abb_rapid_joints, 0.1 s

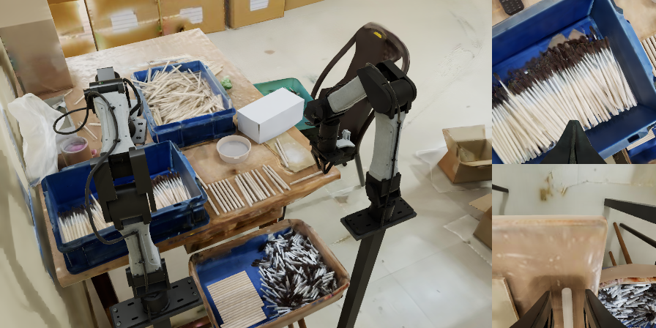R joints 4 99 49 -40 0 91, 260 -311 20, -1 0 -100, -100 -6 1, 26. L joints -7 83 87 -72 7 17, 314 268 271, 36 -17 -91, -43 -90 0, 0. Camera -587 363 981, 68 -31 -67, -42 -91 0
T_ROB_R: MoveAbsJ [4.1,99.1,48.6,-40.1,0.0,91.1], vmax, fine, tool0;
T_ROB_R: g_MoveTo 25.5;
T_ROB_L: MoveAbsJ [-7.2,82.6,87.1,-71.6,7.4,16.6], vmax, fine, tool0;
T_ROB_L: g_MoveTo 0.0;

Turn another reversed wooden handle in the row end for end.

T_ROB_R: MoveAbsJ [6.6,97.8,48.6,-40.0,-0.4,94.3], vmax, fine, tool0;
T_ROB_R: g_MoveTo 25.6;
